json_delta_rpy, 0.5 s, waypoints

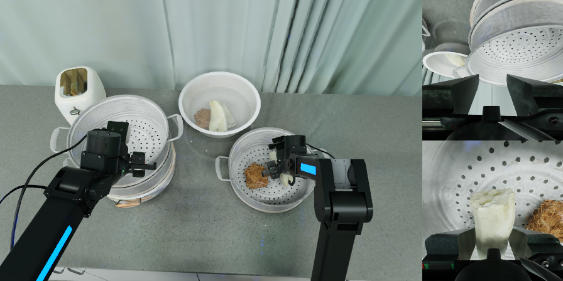R 461 -258 35, 43 1 -90, -26 96 -11, 43. L 348 196 306, 65 -5 -76, 8 100 0, 40. Camera -5 -17 949, 54 1 -84, 0 -100 -1

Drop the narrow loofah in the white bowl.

{"right": {"position": {"x": 55.5, "y": 62.2, "z": 96.1}, "rotation": {"roll": 0.0, "pitch": -15.9, "yaw": 1.4}, "grip": 0.31}, "left": {"position": {"x": 0.0, "y": 0.1, "z": -0.2}, "rotation": {"roll": 0.0, "pitch": 0.1, "yaw": 0.0}}}
